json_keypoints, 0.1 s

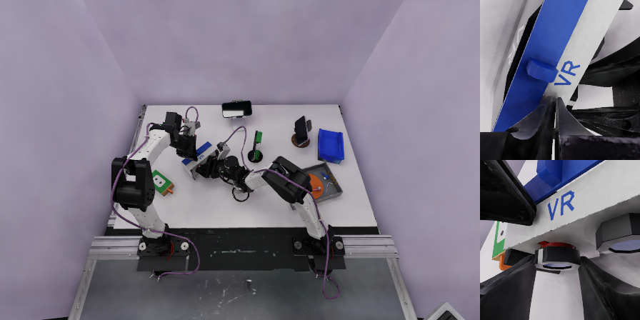R 326 177 53, 50 84 -22, 51 -49 -71, 40. L 359 201 99, 28 -41 -87, -30 -89 33, 0. Camera -173 11 951, 52 -1 -85, -1 -100 0
{"right": {"points": [266.7, 76.1, 79.3, 310.9, 191.4, 73.9, 341.3, 162.4, 31.5]}, "left": {"points": [325.4, 250.4, 202.7, 355.9, 192.0, 101.9, 361.9, 209.9, 95.4]}}

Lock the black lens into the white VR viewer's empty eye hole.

{"right": {"points": [266.8, 76.1, 79.3, 321.1, 181.8, 59.6, 331.2, 172.0, 45.4]}, "left": {"points": [327.4, 249.9, 197.8, 357.0, 192.8, 95.9, 362.9, 210.8, 89.6]}}
